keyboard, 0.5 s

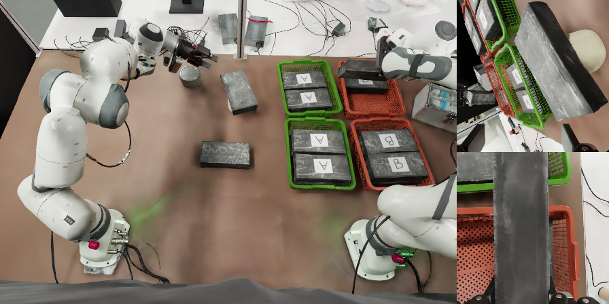R 651 861 829, -2 90 43, 9 -43 90, 49. L -76 848 855, 87 49 -8, -44 82 36, 80. Camera 1095, -1 90 44, 100 1 0

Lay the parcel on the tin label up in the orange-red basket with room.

R> d39 f5 s17 k2 q1 l1 x40 L> a19 f9 w1 k10 q5 l4
